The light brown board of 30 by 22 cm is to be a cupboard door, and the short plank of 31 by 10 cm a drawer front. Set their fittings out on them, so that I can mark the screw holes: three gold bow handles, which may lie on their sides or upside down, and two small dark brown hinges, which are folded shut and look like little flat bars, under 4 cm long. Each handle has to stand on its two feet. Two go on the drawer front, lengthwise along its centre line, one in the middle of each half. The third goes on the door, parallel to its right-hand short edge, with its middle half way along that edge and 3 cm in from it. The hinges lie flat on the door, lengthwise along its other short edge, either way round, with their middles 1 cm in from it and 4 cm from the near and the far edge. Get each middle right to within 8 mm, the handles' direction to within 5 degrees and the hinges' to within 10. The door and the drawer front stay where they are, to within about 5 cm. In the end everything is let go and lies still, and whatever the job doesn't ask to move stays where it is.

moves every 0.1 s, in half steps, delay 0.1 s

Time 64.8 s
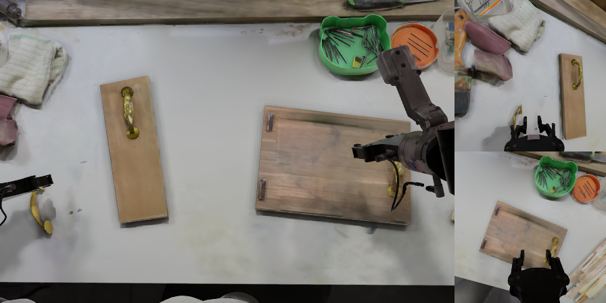C575 R558680303490594533597501526051e616595226 L401702292522593531593471522026e377575228

L473514464492500508500
L483510476493500506500
L487508483495500505500
L485508483496500507500
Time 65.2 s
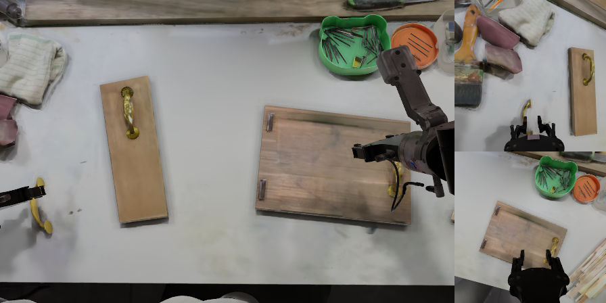C575 R558680303490594533597501526051e616595226 L397704287517595527594477523026e378571232

L487510483495500505500e503490520
L491508484495500505500e504490522
L492508488495500505500
L495506489
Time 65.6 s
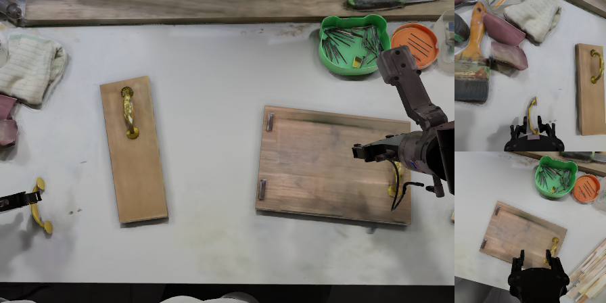C575 R558680303490594533597501526051e616595226 L394705285512596525595482524026e379570234

L495506491499500502500
L495508489497500503500
L494508487
L497506490
